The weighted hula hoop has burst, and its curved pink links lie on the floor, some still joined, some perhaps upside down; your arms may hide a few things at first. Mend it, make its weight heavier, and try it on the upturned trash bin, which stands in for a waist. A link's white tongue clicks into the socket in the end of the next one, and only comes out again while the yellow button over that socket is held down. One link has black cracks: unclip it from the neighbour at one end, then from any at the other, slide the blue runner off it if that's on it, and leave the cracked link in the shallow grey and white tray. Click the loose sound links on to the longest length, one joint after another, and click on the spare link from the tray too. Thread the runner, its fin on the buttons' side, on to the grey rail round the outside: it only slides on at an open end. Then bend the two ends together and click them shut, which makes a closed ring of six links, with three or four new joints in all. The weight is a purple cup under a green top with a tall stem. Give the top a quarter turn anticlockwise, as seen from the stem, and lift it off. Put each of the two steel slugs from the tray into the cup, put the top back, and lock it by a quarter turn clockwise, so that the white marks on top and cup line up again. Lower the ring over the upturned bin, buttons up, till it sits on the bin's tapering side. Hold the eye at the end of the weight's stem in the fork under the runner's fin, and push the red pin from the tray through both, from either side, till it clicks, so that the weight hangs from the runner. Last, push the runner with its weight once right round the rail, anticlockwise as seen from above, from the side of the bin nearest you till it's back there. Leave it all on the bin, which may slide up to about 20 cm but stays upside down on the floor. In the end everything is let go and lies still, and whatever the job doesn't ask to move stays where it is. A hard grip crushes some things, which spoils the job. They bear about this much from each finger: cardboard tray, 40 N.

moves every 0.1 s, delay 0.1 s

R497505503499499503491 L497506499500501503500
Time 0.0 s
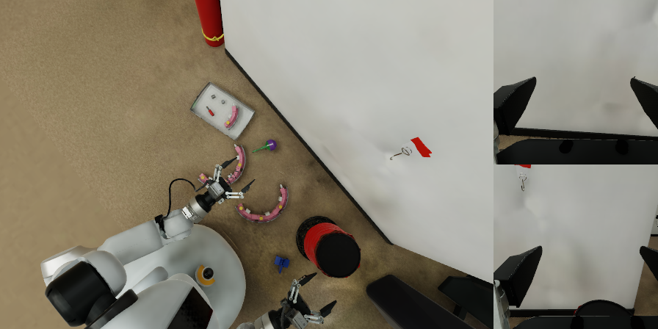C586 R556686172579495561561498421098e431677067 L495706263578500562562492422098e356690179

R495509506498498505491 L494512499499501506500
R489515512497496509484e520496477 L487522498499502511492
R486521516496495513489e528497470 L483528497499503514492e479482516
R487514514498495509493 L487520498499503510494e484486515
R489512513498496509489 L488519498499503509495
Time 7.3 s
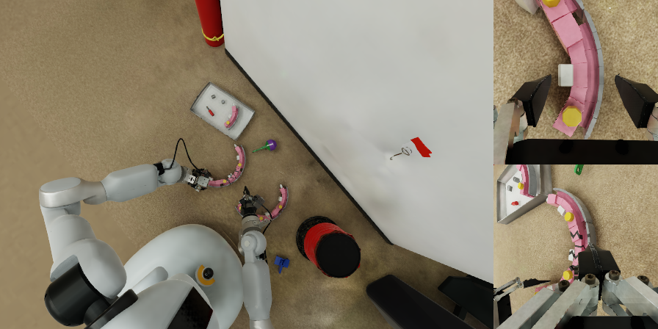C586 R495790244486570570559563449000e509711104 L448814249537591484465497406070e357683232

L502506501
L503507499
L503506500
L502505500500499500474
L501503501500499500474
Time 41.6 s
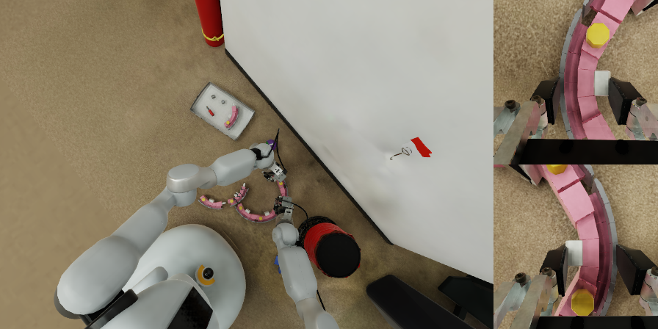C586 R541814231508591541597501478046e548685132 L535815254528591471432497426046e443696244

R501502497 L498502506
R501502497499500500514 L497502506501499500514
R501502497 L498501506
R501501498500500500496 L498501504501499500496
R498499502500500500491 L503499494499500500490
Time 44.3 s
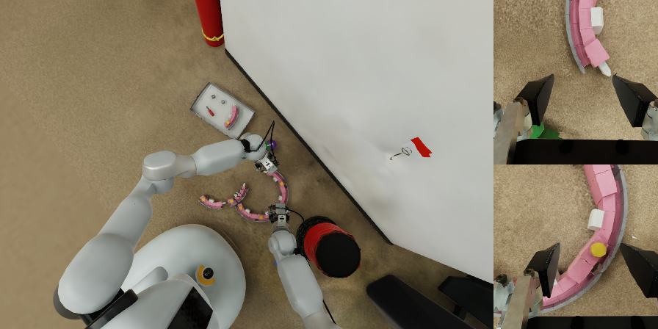C586 R532803222505593535600496495065e555677127 L524804269526595481424508436065e425693254

R480497493495485497500 L481498522511512499500
R482497496496489499500 L484498520508508500500
R483497496497489499500e505486519 L485498517507508500500
R482497493496485498500e506482525 L483498522510512500500
R484497495497489498500 L485498521508508500500
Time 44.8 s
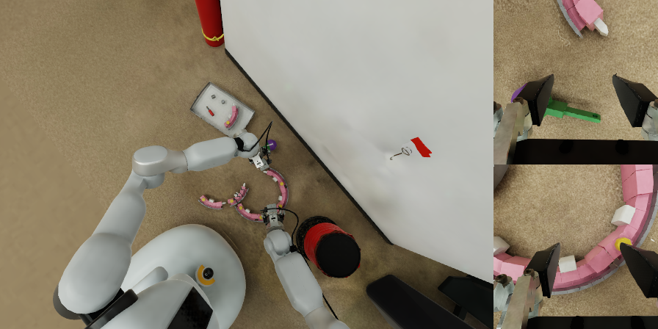C586 R523802218501596529598494517065e557673133 L516804278524597491414517452065e418690258

R485498494497489498500 L486497520508508501500
R480498491495484499500e502485524 L484496523510512501500
R484497496497488499500e502484525 L487496519508508500500
R487497496498489498500 L485497520508508501500
R482498491496485499500 L483497523510512501500
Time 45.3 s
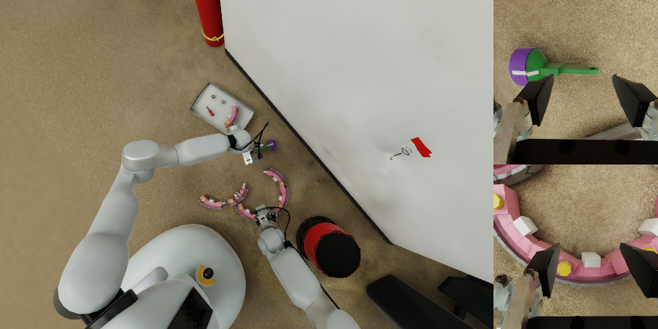C586 R514801216497597524592493538065e558667143 L507803288522598502407522469065e412685262

R483498494497489500500 L485498520507508501500
R486497495498489500500e497486523 L485497521507508502500
R481498491496484500500e495483528 L484496524510512502500
R486497495497488499500 L486497520508507502500
R488498494498489499500 L485497519507508502500
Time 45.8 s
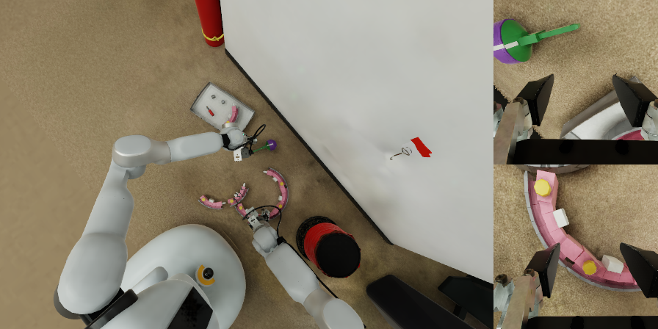C586 R503800212492598516580497560065e556661154 L497802300519597515403521491065e407681265

R482498491497485500500 L484496523510512503500
R485498494498488500500 L484497521508507503500
R489498496499490500500 L486498518507508503500
R487499494498489500500 L485497523509512503500
R488498497498492501500 L485497520507508503500
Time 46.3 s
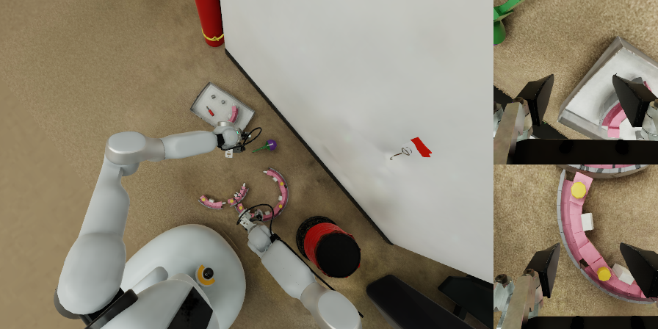C586 R496800208489599511567499574065e554658160 L490802308518595524402516510065e404678267

R494499498499495500500 L484497520507507504500
R500500499500497499500 L486497521508510504500
R499499499500497500500 L485497520507508503500
L487497517505506503500
L490498514505506503500
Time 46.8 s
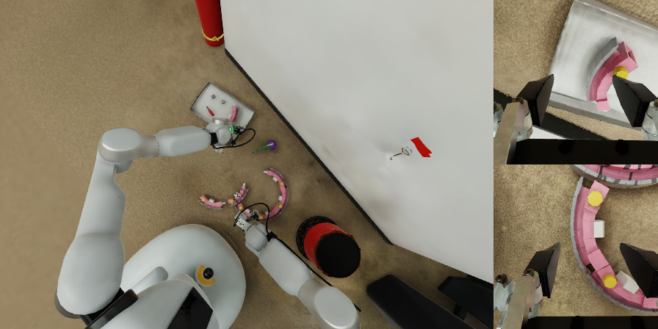C586 R493800207488599509561501579065e552657163 L482801318516593534404508526065e401674269

L492497514505505502500
L493498511504503502500
L495498510503503502500
L497498507502502501500
Re501504496 L496498507502502501500
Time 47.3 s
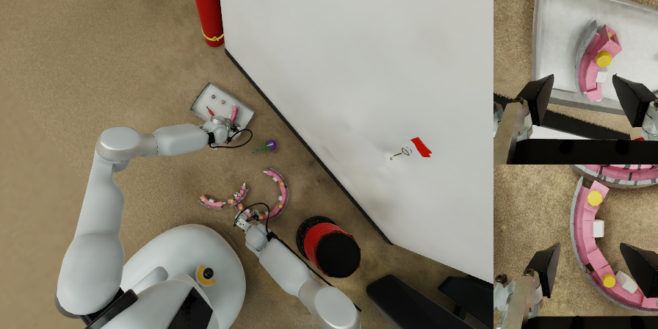C586 R493799207488599509561500579065e553657163 L478801323515591538406501534065e401673270

Re501504495 L496498508503502501500
L496498508503502501500
L497498507502502501500
L498497506
L500497504
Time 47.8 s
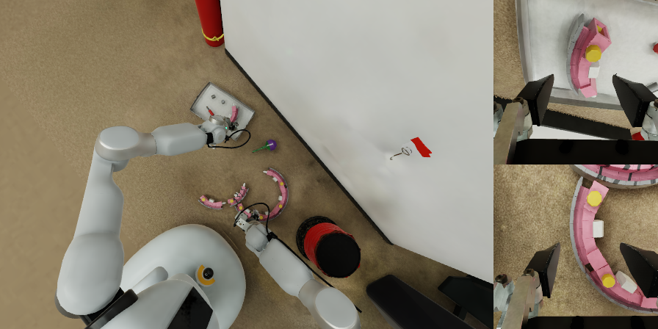C586 R493799207488599509561500579065e553657162 L476801325515590541407498537065e400673270

L501498502
L501499501
L501499502
L501499501
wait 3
R499506500 L501504502
R498511501500499500500 L502509504500501499500
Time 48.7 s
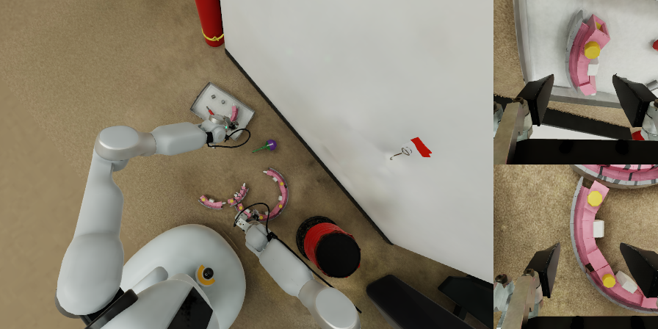C586 R493800207488599509561500579065e552659162 L476801326515590541407498537065e401673270

R497520503500498500500 L504519506500502499500
R498525503500497500500 L502524507
R499519501 L499520505
R501516502e495517494 L499516505
R499515503e495518492 L500515505500501501500
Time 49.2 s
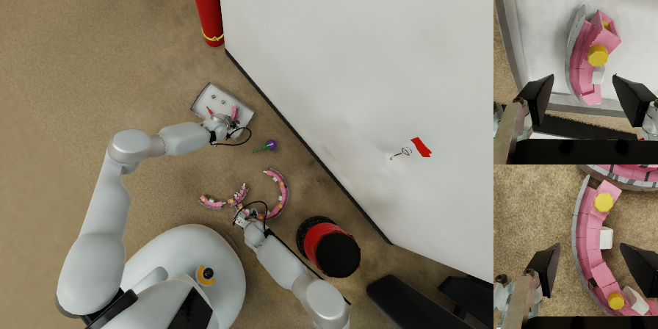C586 R491809208487599508557501582065e548665164 L478809330517590541408499539065e407677268

R499514502 L501514503
R500511502 L500511503
R500507503 L501507503
R499507502 L501506502
R499508502e497511493 L502506501
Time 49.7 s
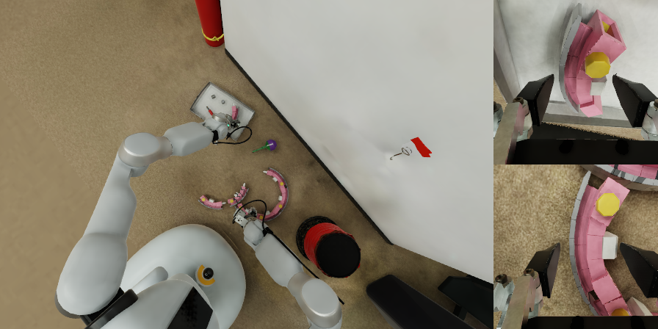C586 R490814208487599508558501581065e546670162 L478814331516590541408499540065e412680266

R499508501e497512491 L502507501
R500507500 L502506501
R501504502500500500479 L501504501500500500479
R501503502500500500479 L501503501500500500479
R500502502500500500462 L502502499500500500462
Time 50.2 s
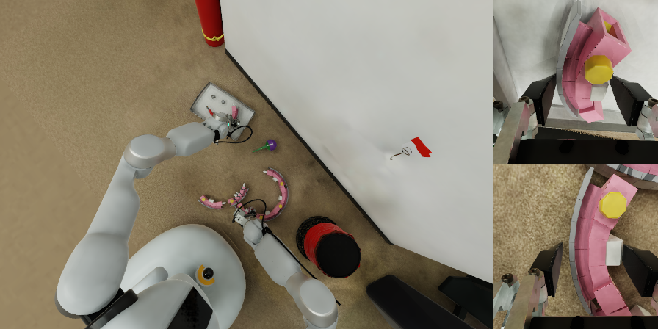C586 R490817208487599508558501581048e545674160 L479816332516590541408499539048e415682265

R499501501500500500473e500504496 L501501498500500500473
R499501501500500500475e500504496 L501501498500500500475
R499501500500500500475 L501501499500500500475
R500501500500500500475 L500501499500500500475
hold
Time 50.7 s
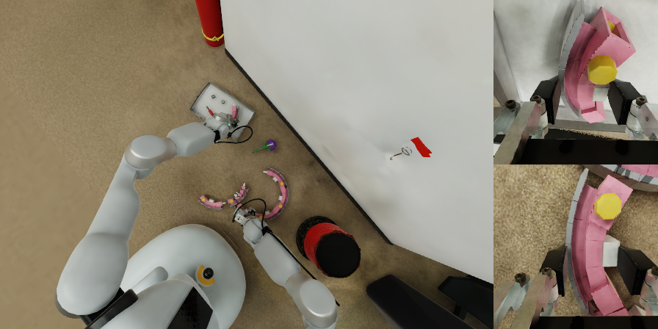C586 R490817209487599508558501581047e545674159 L479816332517590541408499540046e414681266

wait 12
L500496499
L500491499
L500477501
L500465502
L505470502
R500499500e502503494 L510473492499503499490
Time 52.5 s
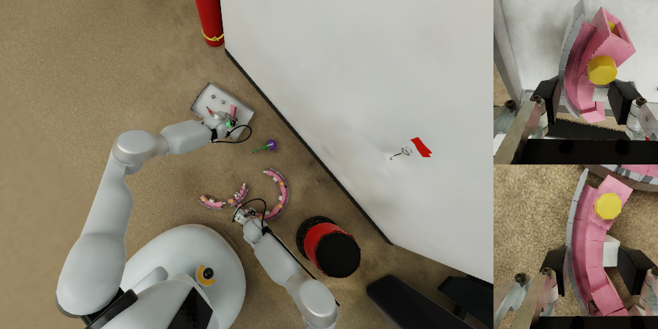C586 R490817209487599508558501581047e545674159 L478807332516590542408498539046e407676269

R500498500e502503493 L510471483498506501490
R500497500 L508473487499505500490
R501497500 L511481480499508500490
R503497499500498500490 L512487470498511502490
R505496500500497500490 L513487468497512503490
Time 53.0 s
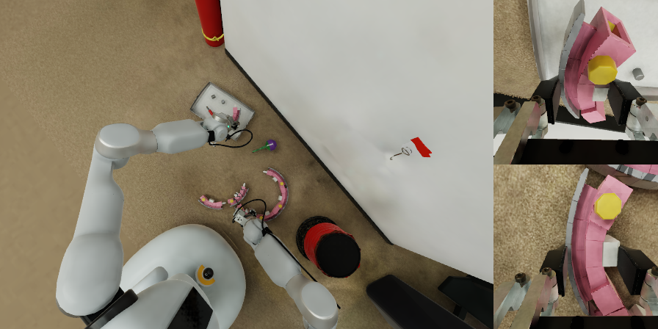C586 R490816208487599507557502582047e546675157 L481797321518591537414497551046e401670272

R509497499500494500490 L513487469498512502490
R513498497501491500490 L512487470499512502490
R517498497501491499490e506493497 L512489467498512502490
R512498499500495499490e505498494 L509492480498507501490
R511498500500494500490 L508492481499507501490
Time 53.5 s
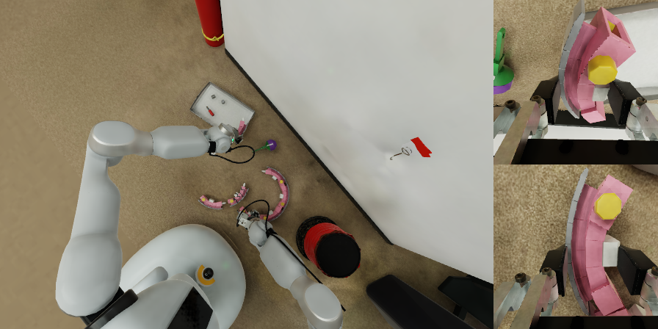C586 R495816205486599505547502588047e548672157 L487793305521593529426496567046e399666273

R514499499501490500490 L508490475499510501490
R521499497501488499490 L513489466498513501490
R515499500500493499490e505498494 L508492480499508501490
R515499501500493499490e505500492 L509492480499508500490
R515499500501491501490 L509491474499511501490
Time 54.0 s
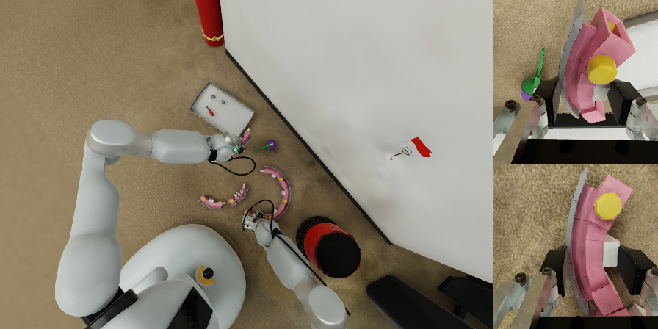C586 R501816202485599503532502595047e550669157 L490790293523594525438495578046e399665274

R519498499501489500490 L513489466498513501490
R516498500501494499490 L509492479499507500490
R515499501500493499490e504500494 L510492479499507500490
R517499500500490500490e504500493 L510491473499511500490
R520499502501490500490 L514489465498513500490
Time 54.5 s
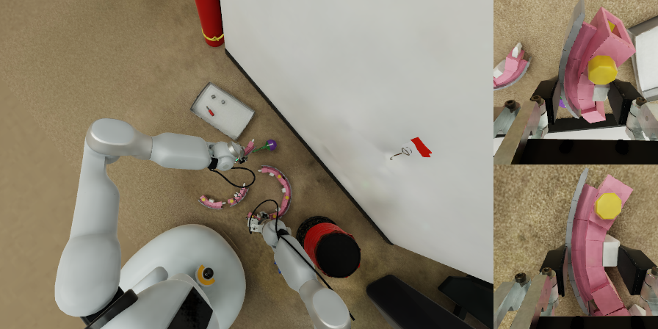C586 R508816199484599500515502599047e552668155 L494786279526595518453496588046e400663275

R514499502501494500490 L509493478498508500490
R516498503501493499490 L510492479499508499490
R518498501500489500490e502500496 L510491474500511500490e510492505
R522498502500488499490e502501495 L513489464498513500490e514491506
R513499504501495500490 L510492477499508500490
